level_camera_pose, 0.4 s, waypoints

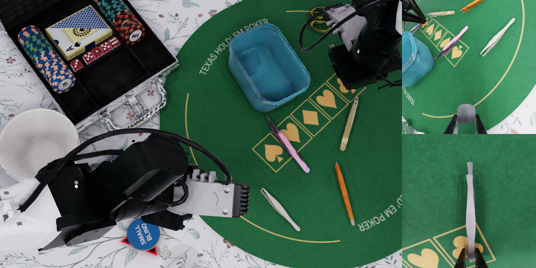R 296 864 437, 0 100 0, 94 0 35, 10. L 41 786 239, 63 69 35, -4 47 -88, 17. Camera 879, 5 93 36, 100 -5 0
R574716359500600500594500535010 L510696310563569535496547412017

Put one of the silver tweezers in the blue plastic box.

R574715359500600499594500535000 L515692305577545545493577436015
